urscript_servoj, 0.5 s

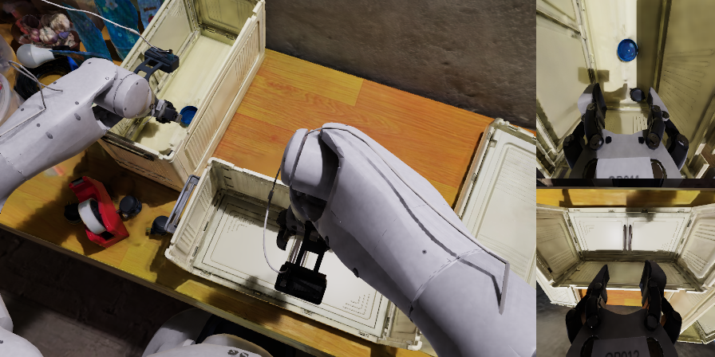R joints 53 -99 -53 -91 -83 -40 -59, 325 -8 281, -19 -3 -98, -2 100 -2, 55. L joints 29 -31 -20 -82 12 16 -62, 531 395 160, 37 3 -93, -6 -100 -5, 74. Camera 182 6 938, 33 12 -93, 35 -94 0
servoj([0.9246, -1.7216, -0.9257, -1.5954, -1.4533, -0.7049, -1.0286]) # right
rq_move(144) # right
servoj([0.5141, -0.5486, -0.3566, -1.4343, 0.2059, 0.2735, -1.0896]) # left
rq_move(106) # left

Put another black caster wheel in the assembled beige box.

rq_move(141) # right
servoj([0.4835, -0.3020, -0.4234, -1.7778, 0.1198, 0.3250, -1.1838]) # left
rq_move(105) # left
